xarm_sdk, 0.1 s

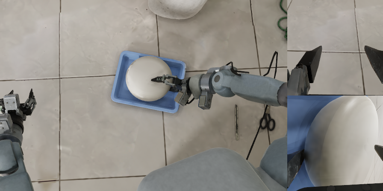R 441 -143 53, 43 67 -61, 34 50 80, 101. L 546 332 228, 78 -21 -58, -27 -96 -2, 64. Camera 94 56 1453, 23 -9 -97, -36 -93 0
right.set_servo_cartesian([441.1, -142.8, 53.1, 127.2, -0.3, 146.7])
right.set_gripper_position(850)
left.set_servo_cartesian([546.2, 332.0, 228.1, -178.1, -54.3, -17.4])
left.set_gripper_position(538)

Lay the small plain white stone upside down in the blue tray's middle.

right.set_servo_cartesian([439.1, -144.6, 51.4, 127.7, -0.5, 146.7])
right.set_gripper_position(846)
left.set_servo_cartesian([546.2, 331.9, 228.1, -178.1, -54.3, -17.4])
left.set_gripper_position(534)
